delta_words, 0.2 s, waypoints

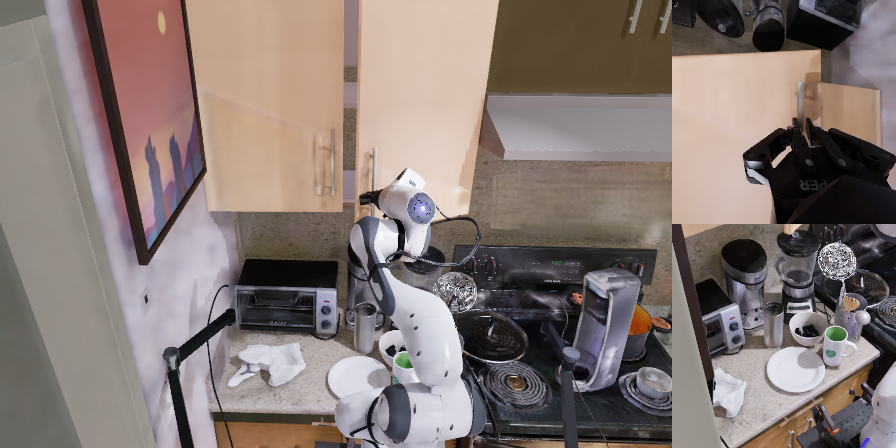R 107 665 1341, -24 35 90, -96 1 -26, 13. Camera 1397, 0 49 87, 100 0 0

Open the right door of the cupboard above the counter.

R right 26 near 39 tipaway 1 ccw 3 tipleft 1 close 13
